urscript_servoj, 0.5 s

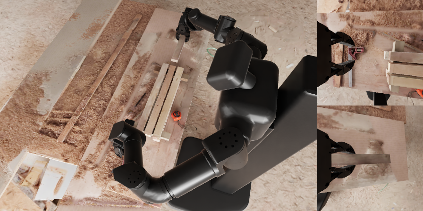R joints -26 -54 10 -37 -117 27 -57, 357 -732 121, 5 -30 -95, -100 1 -5, 44. L joints -72 41 -101 -100 21 61 -42, 420 200 119, 0 0 -100, -100 -8 0, 58. Camera 145 522 1329, 15 -48 -86, -95 -30 0
servoj([-0.4624, -0.9494, 0.1697, -0.6504, -2.0434, 0.4679, -0.9917]) # right
rq_move(147) # right
servoj([-1.2586, 0.7114, -1.7583, -1.7440, 0.3658, 1.0717, -0.7356]) # left
rq_move(115) # left

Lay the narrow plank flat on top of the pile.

servoj([-0.5119, -0.9577, 0.1828, -0.5966, -2.0421, 0.5136, -0.9857]) # right
rq_move(255) # right
rq_move(114) # left
